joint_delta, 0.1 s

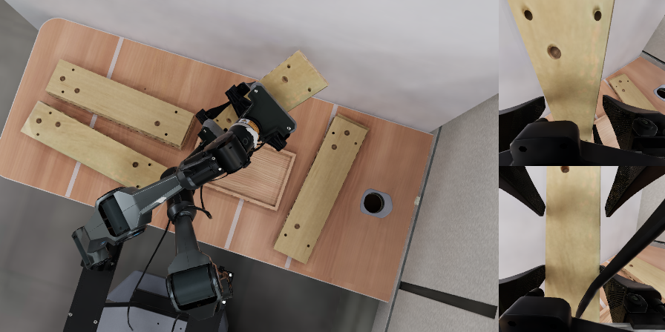R joints 30 90 -46 83 -55 -38, 396 -94 215, 89 -38 -26, -44 -86 -26, 91. L joints -47 112 -122 24 67 -14, 426 -140 301, 68 -14 -72, -44 -87 -24, 99. Camera 137 -197 1521, 12 4 -99, 33 -94 0

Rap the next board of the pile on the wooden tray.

R500499500499499502460 L499492510504501498501
